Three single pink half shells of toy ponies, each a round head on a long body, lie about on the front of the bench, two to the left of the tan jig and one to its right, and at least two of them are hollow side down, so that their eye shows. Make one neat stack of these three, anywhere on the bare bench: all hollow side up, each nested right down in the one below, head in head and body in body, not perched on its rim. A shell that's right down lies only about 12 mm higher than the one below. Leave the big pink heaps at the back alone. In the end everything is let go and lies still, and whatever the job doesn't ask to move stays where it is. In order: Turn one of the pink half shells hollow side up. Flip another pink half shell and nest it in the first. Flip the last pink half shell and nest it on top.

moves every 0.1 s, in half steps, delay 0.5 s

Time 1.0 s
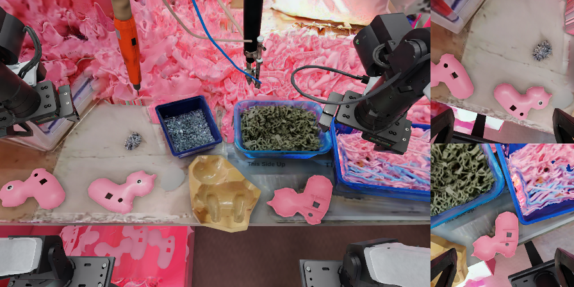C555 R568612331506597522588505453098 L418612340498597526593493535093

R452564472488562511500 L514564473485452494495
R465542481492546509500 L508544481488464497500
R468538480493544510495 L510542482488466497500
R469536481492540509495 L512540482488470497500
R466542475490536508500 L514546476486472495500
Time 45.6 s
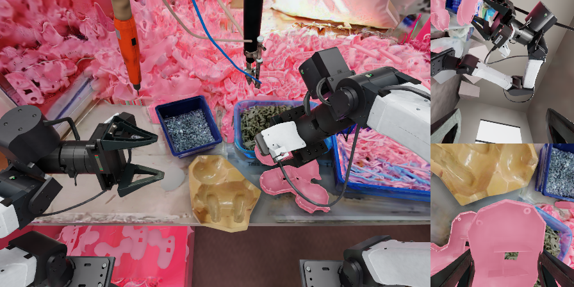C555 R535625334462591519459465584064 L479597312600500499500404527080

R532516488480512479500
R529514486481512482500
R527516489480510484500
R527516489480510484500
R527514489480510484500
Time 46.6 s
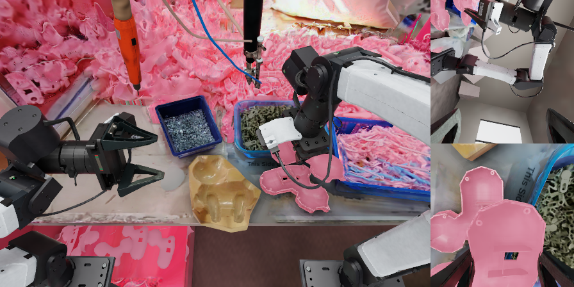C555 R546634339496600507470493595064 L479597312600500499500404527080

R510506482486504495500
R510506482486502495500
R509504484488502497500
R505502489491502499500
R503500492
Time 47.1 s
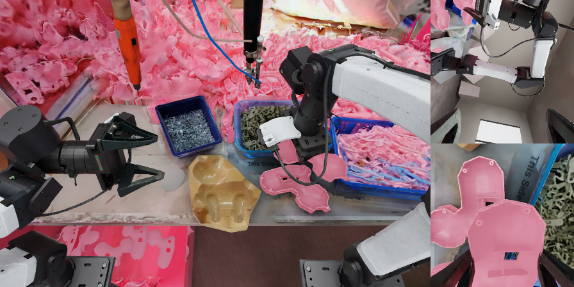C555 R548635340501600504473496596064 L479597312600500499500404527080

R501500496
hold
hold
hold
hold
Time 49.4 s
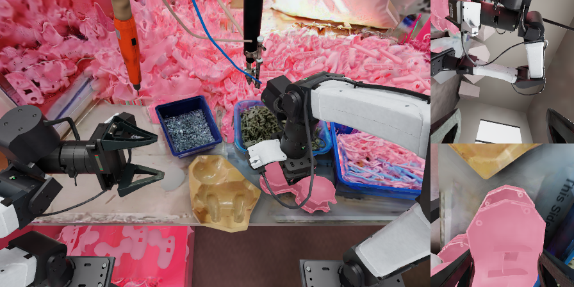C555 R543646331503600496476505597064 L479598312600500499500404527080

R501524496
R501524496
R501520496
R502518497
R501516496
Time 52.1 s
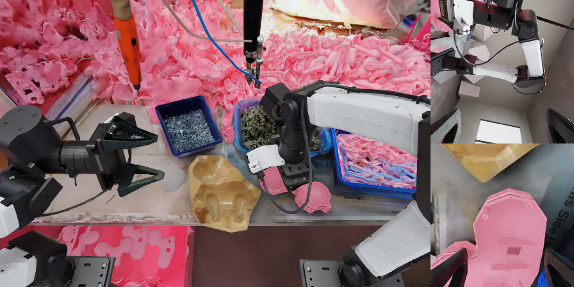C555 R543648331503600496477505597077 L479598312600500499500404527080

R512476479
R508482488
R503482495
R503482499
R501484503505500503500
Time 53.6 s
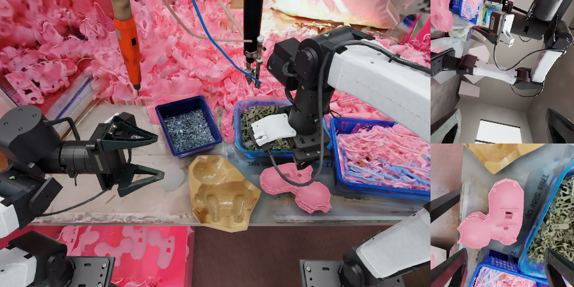C555 R543625331503600497476504597077 L479598312600500499500404527080

hold
hold
hold
hold
hold
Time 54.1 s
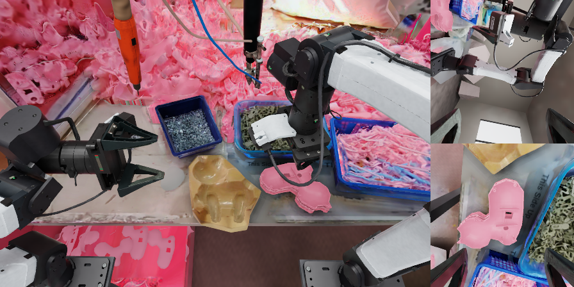C555 R543625331503600497476504597077 L479598312600500499500404527080

done
